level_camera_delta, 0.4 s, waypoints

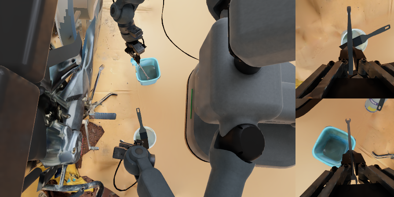R -45 1139 451, 20 88 -43, -77 -13 -62, 6. L -45 1099 16, -4 99 17, 17 -16 97, 10. Camera 1383, 0 98 22, 100 0 0

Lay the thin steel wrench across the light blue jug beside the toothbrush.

R520541519481538477494 L500500500500500500490
